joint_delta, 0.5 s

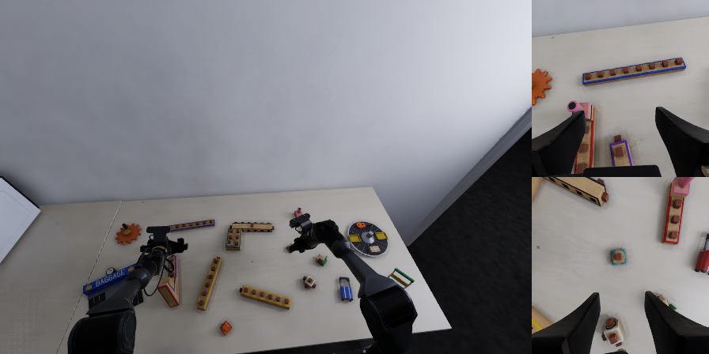R joints 17 102 -75 4 51 -10, 381 -174 144, 27 13 -95, 43 -90 0, 48. L joints 8 95 -45 15 0 -9, 411 358 131, 72 10 -68, 6 -99 -8, 78. Camera -40 7 971, 69 -4 -72, -3 -100 2

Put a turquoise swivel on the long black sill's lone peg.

R504630448518452430501 L367583324497714389501
